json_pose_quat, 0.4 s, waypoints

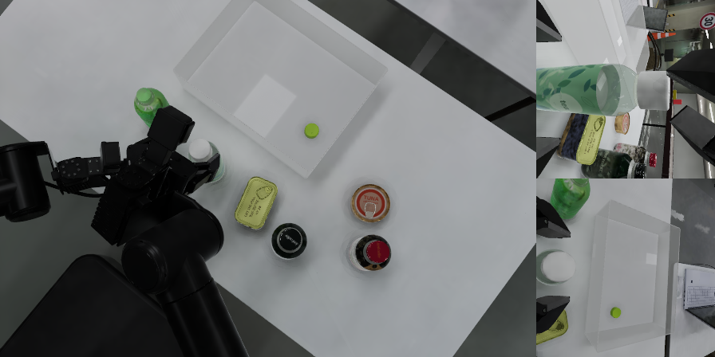R 493 9 199, 64 5 -76, 8 -100 0, 65. L 480 30 68, 68 -69 -26, -71 -70 1, 96. Camera 409 -205 1027, 14 11 -98, 61 -80 0
{"right": {"position": [0.493, 0.009, 0.199], "rotation": [0.014, -0.938, -0.039, -0.343], "gripper": 0.065}, "left": {"position": [0.480, 0.030, 0.068], "rotation": [0.237, 0.733, -0.304, 0.560], "gripper": 0.096}}

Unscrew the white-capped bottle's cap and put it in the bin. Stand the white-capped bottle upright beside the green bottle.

{"right": {"position": [0.504, 0.010, 0.185], "rotation": [0.013, -0.939, -0.039, -0.343], "gripper": 0.066}, "left": {"position": [0.494, 0.016, 0.063], "rotation": [0.237, 0.733, -0.303, 0.561]}}
